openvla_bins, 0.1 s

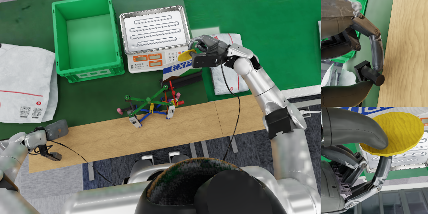R 113 -215 768, -67 26 69, -31 -95 5, 3, tips 60 147 90, 64 134 128, 26 100 80, 23 99 84, 8 124 87. L -510 123 990, -38 -15 91, -91 23 -34, 13, tips 37 -137 102, 22 -133 143, -11 -109 87, -17 -111 85, -26 -133 88. Camera 1008, 0 -22 -98

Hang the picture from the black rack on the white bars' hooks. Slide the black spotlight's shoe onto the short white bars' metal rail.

128 125 115 128 128 128 0 128 128 128 128 128 128 128 128 128 128 128 128 128 128 128 128 127 121 128 128 128 0 128 128 128 128 128 128 128 128 128 128 128 128 128 128 128
